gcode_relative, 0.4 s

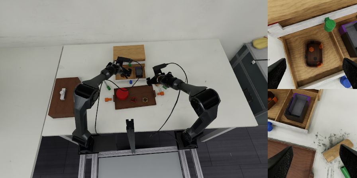R 383 -131 96, 58 21 -79, 32 -95 -1, 79. L 474 84 79, 51 -18 -84, -32 -95 1, 99. Camera -171 18 954, 49 -1 -87, -5 -100 -1

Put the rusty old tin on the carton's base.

T1 G91 G1 X-15.6 Y-23.8 Z6.9 A-0.1 B-0.4 C4.8 S80.8
T2 G91 G1 X-0.4 Y-0.1 Z-0.3 A0.0 B0.0 C0.0 S99.7
